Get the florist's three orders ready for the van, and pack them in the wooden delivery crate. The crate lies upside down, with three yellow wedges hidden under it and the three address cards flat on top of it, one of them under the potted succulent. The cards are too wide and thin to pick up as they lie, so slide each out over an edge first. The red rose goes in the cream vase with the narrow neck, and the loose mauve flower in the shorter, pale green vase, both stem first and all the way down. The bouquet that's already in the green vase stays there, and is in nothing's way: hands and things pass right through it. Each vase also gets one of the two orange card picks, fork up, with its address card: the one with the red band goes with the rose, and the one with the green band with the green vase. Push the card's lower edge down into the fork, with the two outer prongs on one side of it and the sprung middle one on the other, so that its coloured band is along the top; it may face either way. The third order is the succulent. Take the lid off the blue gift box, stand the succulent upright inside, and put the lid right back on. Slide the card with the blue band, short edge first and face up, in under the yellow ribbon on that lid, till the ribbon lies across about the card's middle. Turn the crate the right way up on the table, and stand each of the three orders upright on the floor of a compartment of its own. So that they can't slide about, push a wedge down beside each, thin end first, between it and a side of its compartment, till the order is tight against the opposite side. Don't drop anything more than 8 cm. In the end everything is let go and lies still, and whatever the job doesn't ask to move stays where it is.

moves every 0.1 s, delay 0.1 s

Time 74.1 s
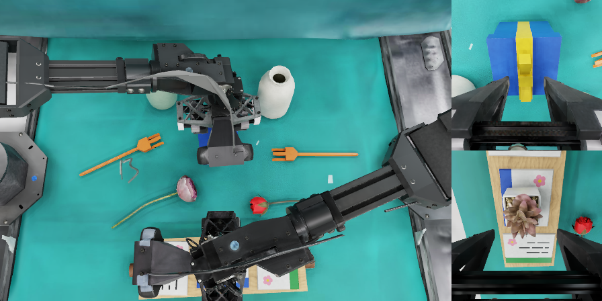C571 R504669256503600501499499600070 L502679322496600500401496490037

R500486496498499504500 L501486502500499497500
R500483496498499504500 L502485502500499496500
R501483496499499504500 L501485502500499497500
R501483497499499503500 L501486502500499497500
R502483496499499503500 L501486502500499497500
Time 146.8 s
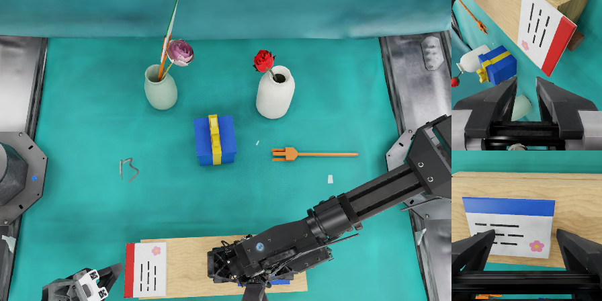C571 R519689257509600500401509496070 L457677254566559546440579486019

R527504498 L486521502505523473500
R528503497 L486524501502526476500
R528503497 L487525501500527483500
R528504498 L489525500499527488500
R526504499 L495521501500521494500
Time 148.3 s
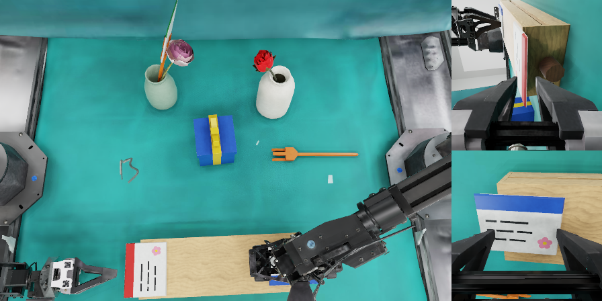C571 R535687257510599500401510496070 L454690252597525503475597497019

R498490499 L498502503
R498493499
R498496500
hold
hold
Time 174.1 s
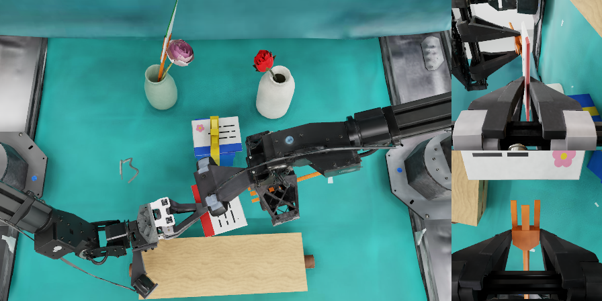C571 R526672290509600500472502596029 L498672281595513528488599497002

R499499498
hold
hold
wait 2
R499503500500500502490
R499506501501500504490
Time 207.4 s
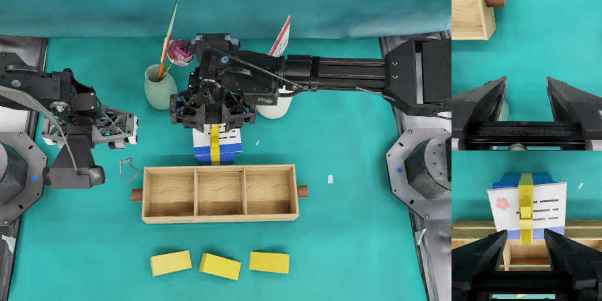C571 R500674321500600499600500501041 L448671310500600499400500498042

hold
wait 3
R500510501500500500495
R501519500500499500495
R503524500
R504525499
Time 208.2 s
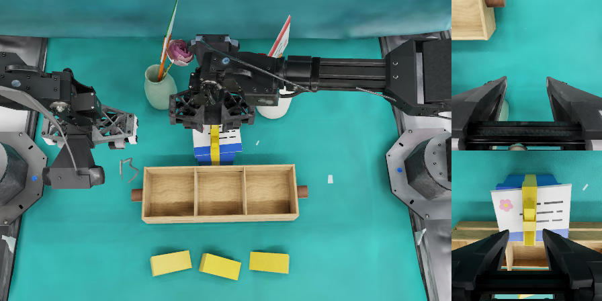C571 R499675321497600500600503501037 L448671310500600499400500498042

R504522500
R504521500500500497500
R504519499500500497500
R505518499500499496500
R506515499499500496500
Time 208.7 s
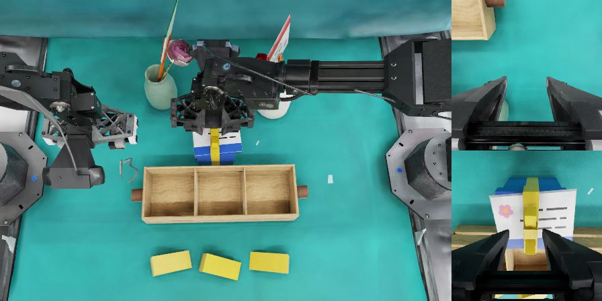C571 R498679321496600500600504501037 L448671310500600499400500498042

R505513499499500496500
R506514499499500496500
R505513500499500496500
R504510499499499497500
R503506500
R501503500
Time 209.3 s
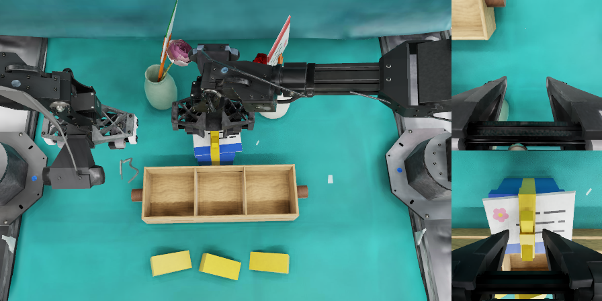C571 R499682321499600500600501501037 L448671310500600499400500498042

hold
hold
hold
hold
hold
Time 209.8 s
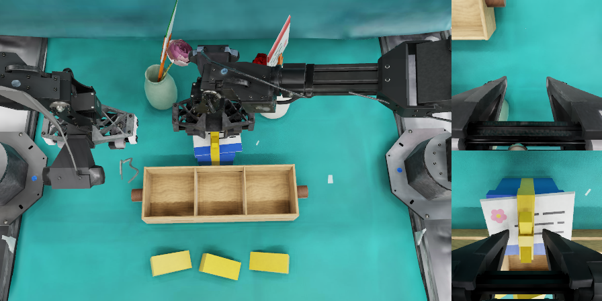C571 R500682321499600499600501502037 L448671310500600499400500498042

R500500500500500500470 L500500500500499500475
R500499500500500500470 L500500500500499500475
R500500501500501500482 L500500500500500500486
R500500500500500500492 L500500500
R500500500500500500492
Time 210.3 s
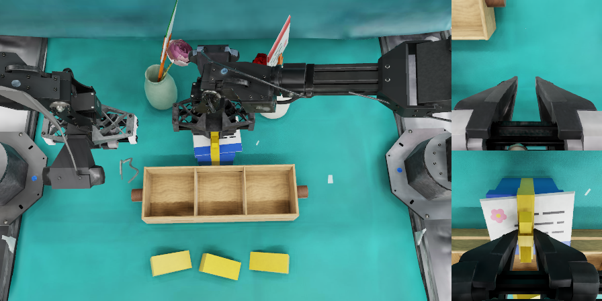C571 R500682321499600499600501502016 L448671310500600499400500498018

R500501501500501500492
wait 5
R500492500
R500484500
R500471501
R498458500
R512456493501500503490 L522503505500500501500
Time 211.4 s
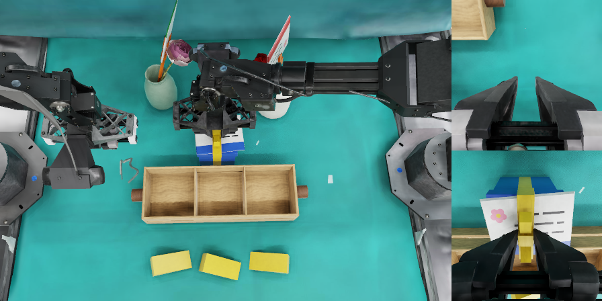C571 R501680321502600499600498501016 L448671310499600499400499498018

R526456486501501504490 L544504510500499503500
R541465479501501504490 L558506515500499503500
R549474474501500503490 L561506517
R554484470 L561506517
R555489469 L561506517501500498500
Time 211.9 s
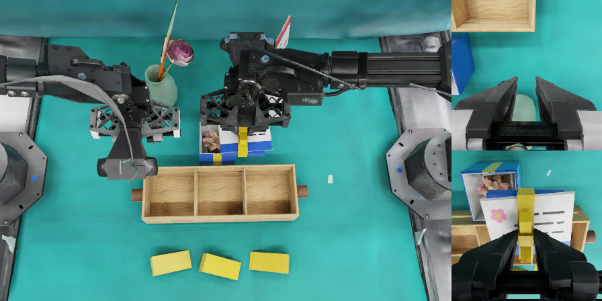C571 R516667316500600499600500498016 L469674315496600499400496497018

R556497471 L556506516501501497500
R557502471 L551506515501501497500
R551507475 L534507511501501497500
R543510478500497500490 L519510507
R533511483 L508509503
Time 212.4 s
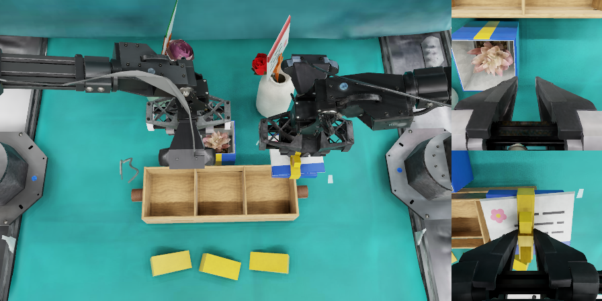C571 R540667305499600500600501499016 L489680320498600499400498497018

R525509486 L504506502
R514506491 L501501502
R506503494 L500498503
R502502497 L499497502
R502501497 L499496502
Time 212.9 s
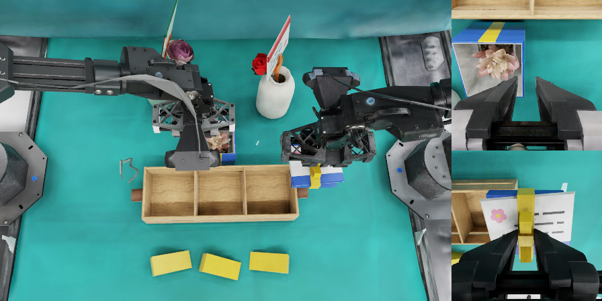C571 R547670301499600499600501500016 L491683321499600500400499497018

R501501497 L499496502
R502501497 L499496502
R501501497 L499497501
R501501499 L500497500
L499498500
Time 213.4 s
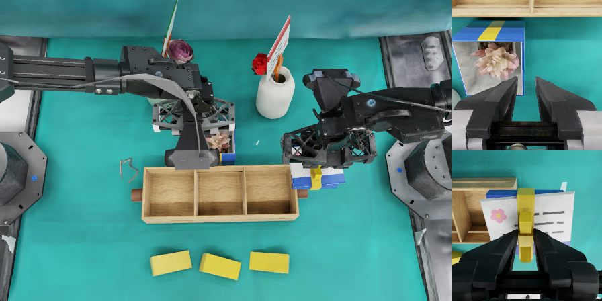C571 R548670301499600499600501501016 L491683321499600500400499497018

L499497500
L499497500
hold
hold
hold
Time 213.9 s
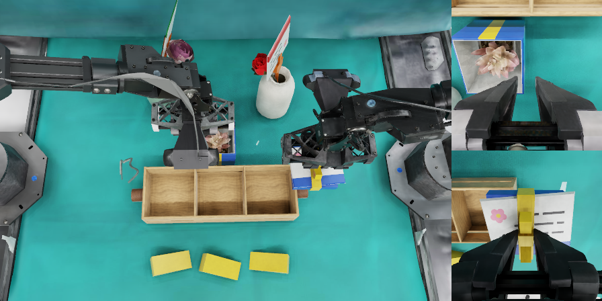C571 R548670301499600499600501501016 L491682321500600500400500497018

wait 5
L502510499
L505518498
L505523498
L502526497499501501500
L501522497
L500518497
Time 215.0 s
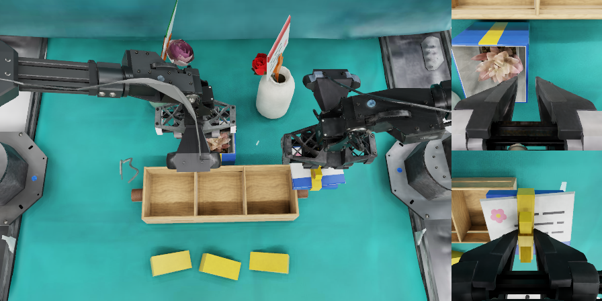C571 R548670301499600499600501501016 L492687321501600500400501498018

L500513497
L499510497
L500508497
L499508497
L499508497
L499508498
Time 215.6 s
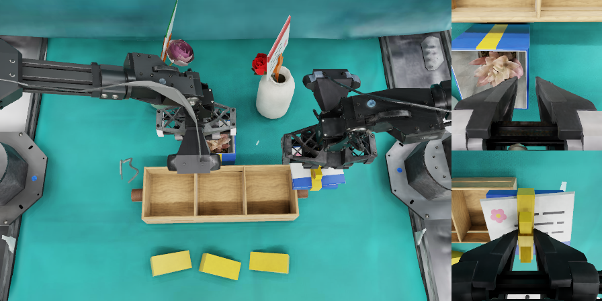C571 R548670301499600499600501501016 L492689321501600500400501498018

L500506498
L500503498
hold
hold
hold
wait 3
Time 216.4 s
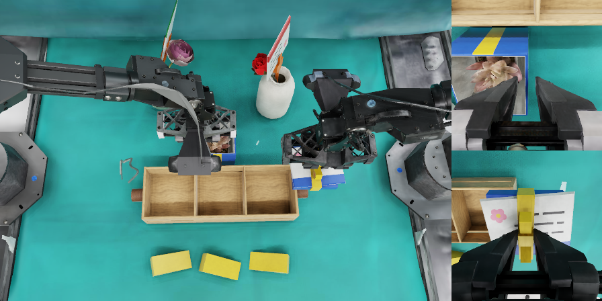C571 R548670301499600499600501501016 L492690321500600499400500498018

hold
hold
L500500501500500500483
L500500500500500500483
L500500500500500500495
hold
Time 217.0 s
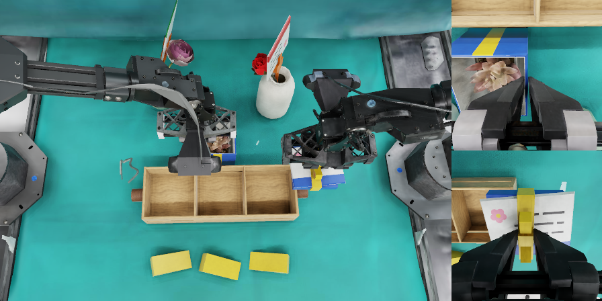C571 R548670301499600499600501501016 L492690321500600499400500498002

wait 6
L500485501
L499470500
L501456500
L506445501501500496499
L507446496501500496499
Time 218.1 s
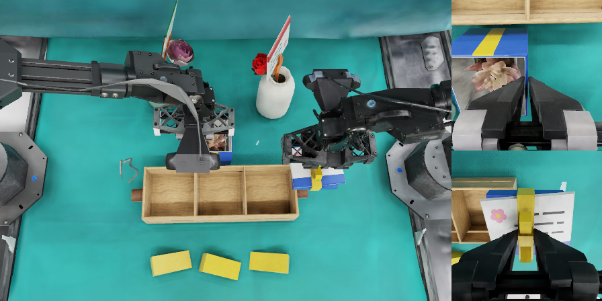C571 R548670301499600499600501501016 L490684320496600498400496498003

L506448493501500496499
L506460474501500496499
L507470457501500496499
L507480443500501496499
L507483438500501496499
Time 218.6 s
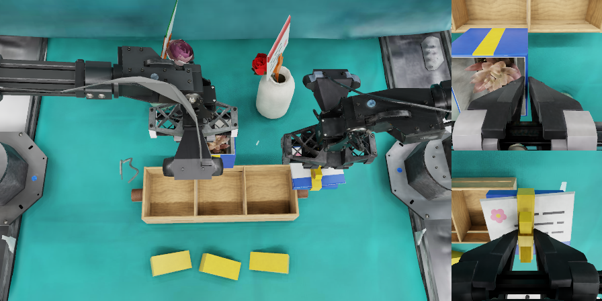C571 R548670301499600499600501501016 L491672311496600499400496497003

L506489452500501496499
L506494468500500496499
L506497486500499496499
L505499496500499496499
L503499500
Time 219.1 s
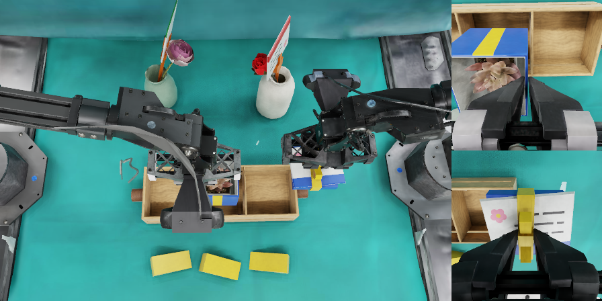C571 R548670301499600499600501501016 L493671294498600499400498499003

L502498501
L501497501
L502495500
L502495501
L501496500
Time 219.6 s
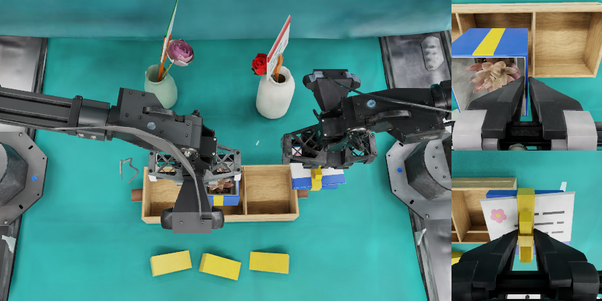C571 R548670301499600499600501501016 L493672294499600499400499498003

L502496500
L501496500
L501496500
L501497499
L502496500
L501498500
hold
L502497500
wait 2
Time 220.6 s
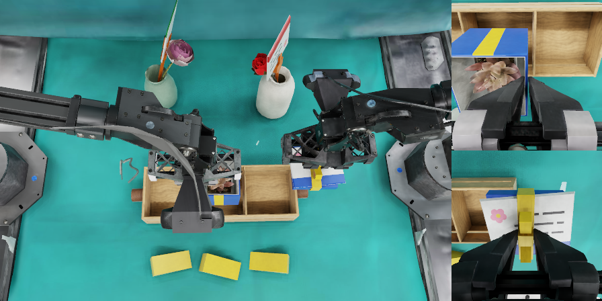C571 R548670301499600499600501501016 L493671294500600499400500498003

hold
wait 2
L499506500
L499512500
L498517499
L497522500
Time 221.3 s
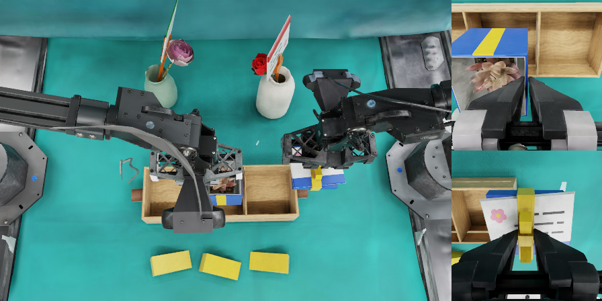C571 R548670301499600499600501501016 L494672294502600499400502498003

L496528500500499503499
L496535500500499504499
L495539500500500504499
L495539500500500504499
L495534500501500504499
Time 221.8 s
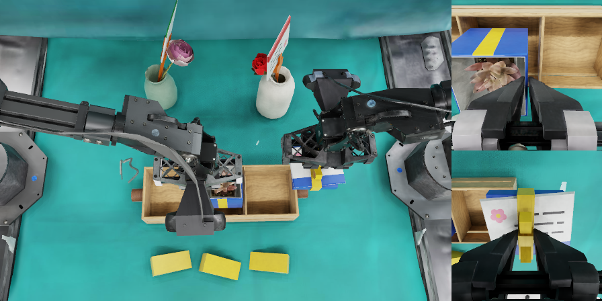C571 R548670301499600499600501501016 L495680294503600499400503498003

L494530500501500504499
L494526500500500504499
L494523500500500503499
L493519500500500504499
L493516500500500504499
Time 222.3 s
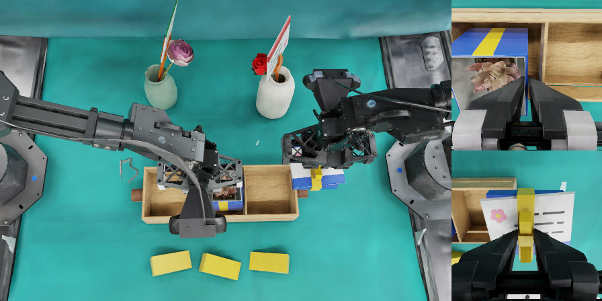C571 R548670301499600499600501501016 L495686294503600499400503497003

L493513500500500504499
L494513500501500503499
L494513500501500503499
L493513500501500504499
L495509500
L496505500
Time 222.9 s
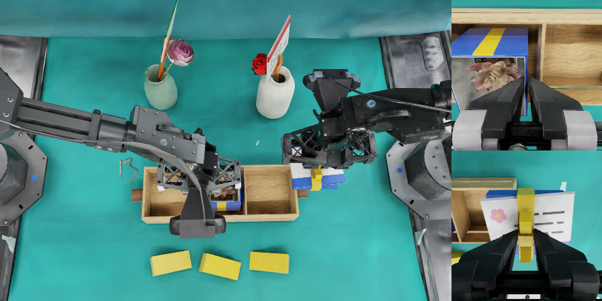C571 R548670301499600499600501501016 L494689294501600500400501497003

L498504499
L499502499
L499502499
L498502500
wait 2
L499502500
L499502500
L499502499
hold
L499502500
L499502500500501500516
L499502500500501500516
L500499500499500500511
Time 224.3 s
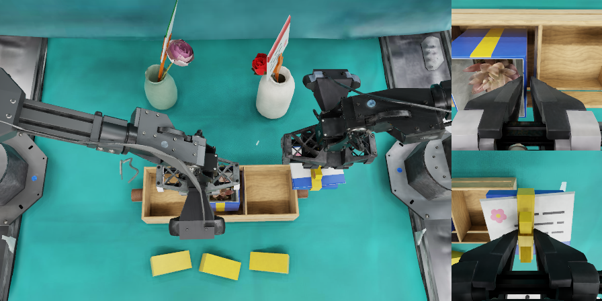C571 R548670301499600499600501501016 L493690294499600500400499497011

L503496501
L502496500
L503496500
L503496501
L502497500
L502483501
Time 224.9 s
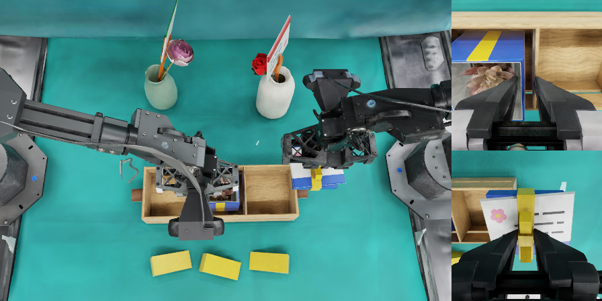C571 R548670301499600499600501501016 L493691294499600499400499497017

L502468500
L503459499500504497500
L504455497500507496500
L502467486501521493500
L503478476501535490500
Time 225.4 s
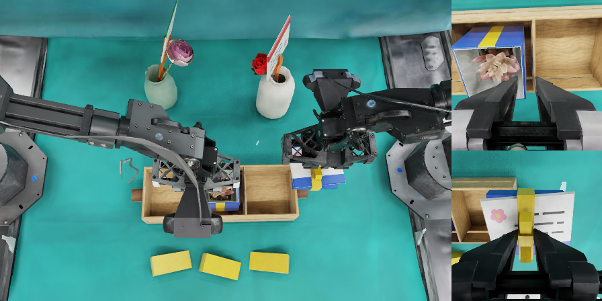C571 R548670301499600499600501501016 L493680293499600499400499504017

L502489467502544489500
L499496466503546489500
L498501466504546490500
L499503467505546490500
L499508467506547491500
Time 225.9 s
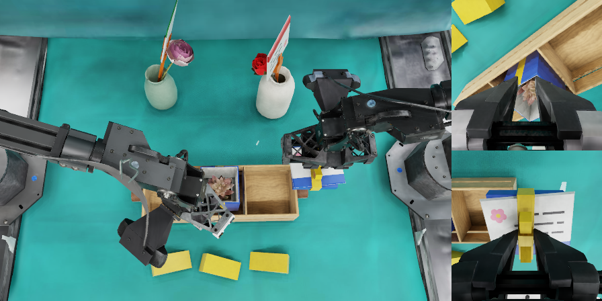C571 R548670301499600499600501501016 L494678279513599498427510568017

L498511467506547491500
L498515467507546492500
L498519467508546492500
L499523471508541494500
L498528474508536495500
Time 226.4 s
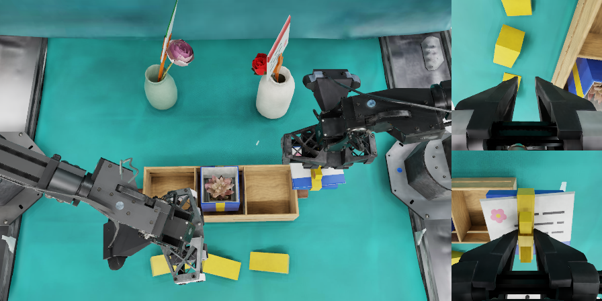C571 R548670301499600499600501501016 L494683264523597495494507600017

L500527484505522498500
L500524491503512499500
L501519498502505500500
L501515500
L499511501
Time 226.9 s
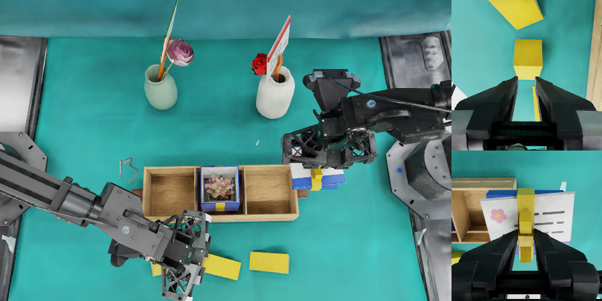C571 R548670301499600499600501501016 L495691257525596493522501598017

L498507502
L498504502
L497505503
L498504501
L499502501
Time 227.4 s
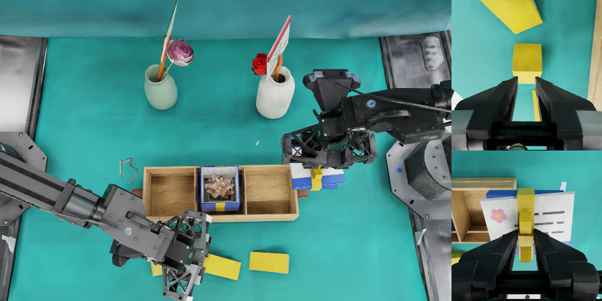C571 R548670301499600499600501501016 L495693257525597494522501598017

hold
hold
hold
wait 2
L500500499500500500537
L501499500500500500537
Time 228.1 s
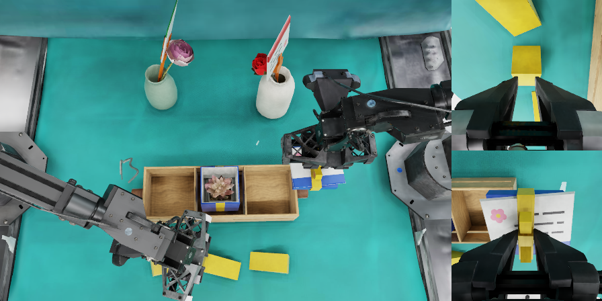C571 R548670301499600499600501501016 L495694258525597494522500597024

L500499499500500500523
L500500500500500500505
hold
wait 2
L504511499
L507522498
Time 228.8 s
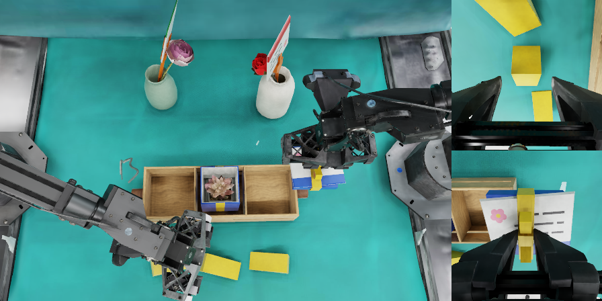C571 R548670301499600499600501501016 L495694258525597494522500597054

L507526498
L508522498
L507514498
L507509499
L506503500
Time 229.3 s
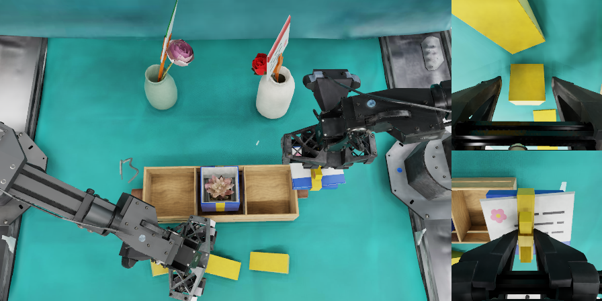C571 R548670301499600499600501501016 L496704257524597494523500597054

L505499499
L505497500
L504498500
L504497499
L505496499
L503497500
hold
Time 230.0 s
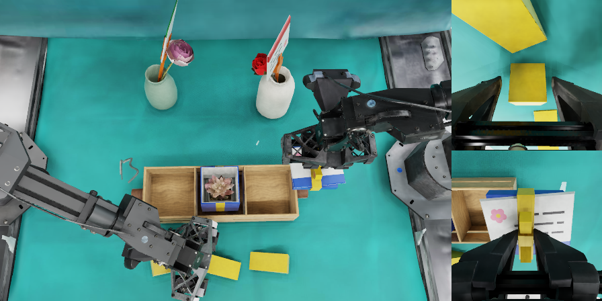C571 R548670301499600499600501501016 L497705257524597494523500597054

hold
hold
L501500501500499500470
L501500501500499500470
L501500501500500500483
L500500501500500500489
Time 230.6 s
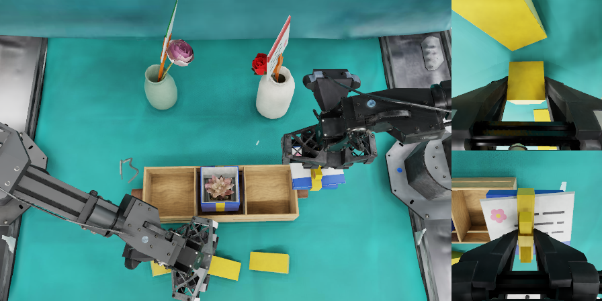C571 R548670301499600499600501501016 L497704257525597494523500597036

L500500500500500500489
L500500500500500500489
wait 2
R476499496502498495490
R452498491505496490490
R436497489507497489490 L500485501
R432496488507498491490 L500470500
R431495488507499494490 L493460499
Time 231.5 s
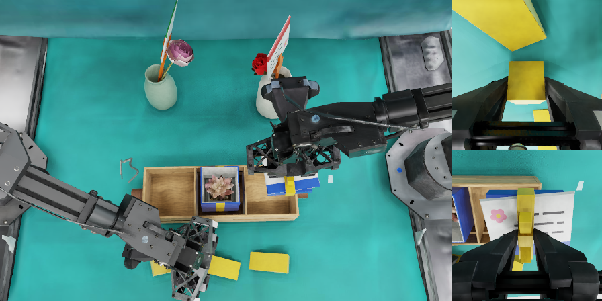C571 R532670298511599505599489504016 L497703257524597495523500597036

R431494489507500497490 L487455499
R435494489507501500490 L469462498
R439494490506502502490 L451471498
R459499494504502503490 L446479496
R476503497503501503490 L449483497
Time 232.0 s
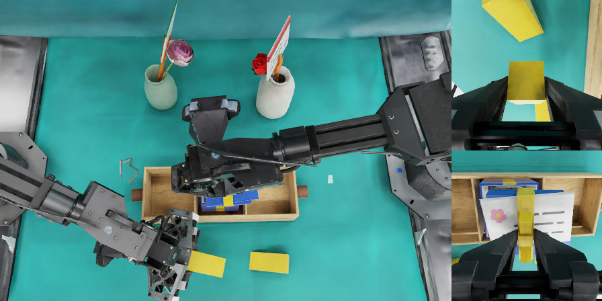C571 R504672292516598514599483503016 L487688257525597494522500598036

R488502499501501503490 L460488498
R494501500500501503490 L468492499
R497497500500501503490 L480497500
R498494501 L489499500
R500493501 L494502500
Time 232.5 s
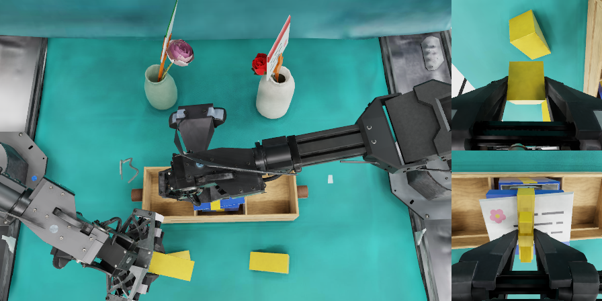C571 R500675292515598516599485502016 L474683256526596494522500597036

R501493501 L494502500
R500493501 L495502500
R500493501 L494502501
R500494501 L496501499
R500494501 L497501499
